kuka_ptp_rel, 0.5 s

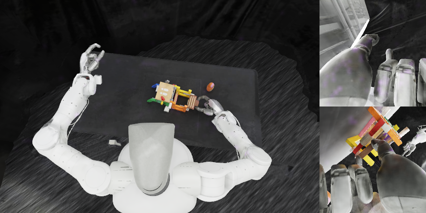R joints 27 -59 25 76 -66 -18 27, 441 -258 63, 22 82 -54, -96 27 2, 37, tips -47 -73 200, -46 -121 201, -24 -78 98, -3 -82 92, 18 -87 80. L joints 82 -62 -6 80 -4 -18 24, 630 297 384, 60 -79 15, 80 57 -19, 32, tips -46 73 197, -45 113 197, -25 75 101, -5 78 96, 15 80 86. Camera 42 -27 1288, 30 1 -96, 2 -100 -1

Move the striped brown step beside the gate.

R: PTP_REL {A1 0.33, A2 0.58, A3 -0.12, A4 0.16, A5 -0.37, A6 -0.17, A7 -0.78}
R: GRIP(0.0)
L: GRIP(33.8)
